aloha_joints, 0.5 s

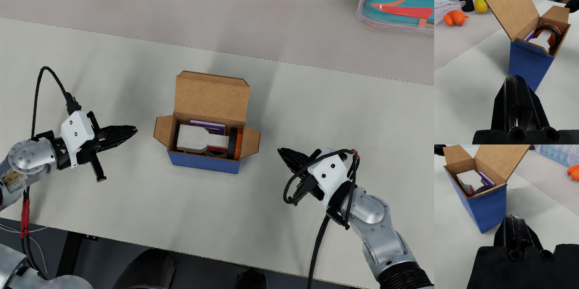R joints -52 -75 68 -4 69 -10 32, 323 -82 114, 43 82 -37, 88 -47 0, 0. L joints -72 97 -117 -7 -80 -41 -24, 287 178 111, 62 -70 -34, -74 -67 2, 0. Camera 115 -26 899, 24 7 -97, 28 -96 0
[-1.258, 1.689, -2.048, -0.127, -1.388, -0.711, -0.427, 0.00, -0.901, -1.314, 1.188, -0.074, 1.212, -0.173, 0.555, 0.00]

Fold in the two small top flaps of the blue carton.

[-1.543, 1.675, -1.992, -0.394, -1.377, -0.208, -0.164, 0.00, -1.116, -1.202, 1.211, -0.237, 1.285, 0.161, 0.318, 0.00]
